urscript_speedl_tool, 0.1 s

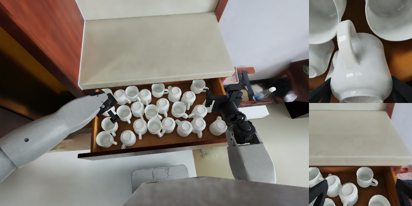R 275 575 313, -8 33 94, 100 -1 9, 89. L -264 770 318, -22 94 27, -76 1 -65, 75. Base. Head -6 66. Camera 897, 0 92 40, 100 0 0

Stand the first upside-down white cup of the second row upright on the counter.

speedl(in_tool([0.000, 0.000, 0.000, 0.00, 0.00, 0.00]), a=5) # right
rq_move(1) # right
speedl(in_tool([-0.043, 0.026, -0.088, -0.04, -0.08, -0.39]), a=5) # left
rq_move(155) # left
set_base([0.000, 0.000, 0.00])
set_head([0.00, 0.00])
